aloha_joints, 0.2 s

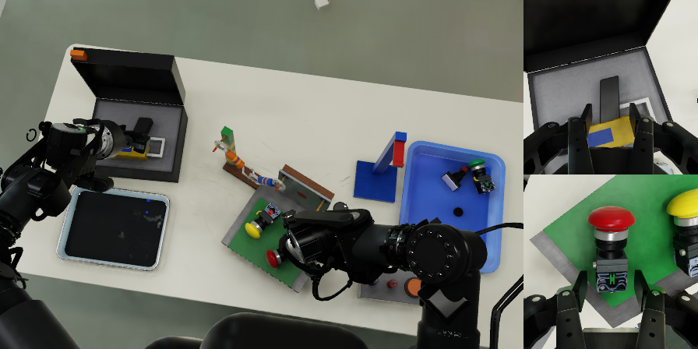R joints 109 0 -34 93 60 -30 -27, 297 -44 101, 10 4 -99, 83 55 11, 51. L joints -55 47 -22 -67 -92 43 -5, 489 352 119, 49 -11 -87, -20 -98 2, 49. Camera 105 3 1154, 31 5 -95, 15 -99 0
[-0.964, 0.821, -0.388, -1.175, -1.614, 0.755, -0.092, 0.56, 1.903, -0.004, -0.593, 1.628, 1.048, -0.524, -0.464, 0.59]

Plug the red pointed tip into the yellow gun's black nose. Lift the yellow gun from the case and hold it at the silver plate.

[-0.964, 0.821, -0.388, -1.175, -1.614, 0.755, -0.092, 0.58, 1.987, -0.056, -0.567, 1.679, 1.064, -0.527, -0.519, 0.60]
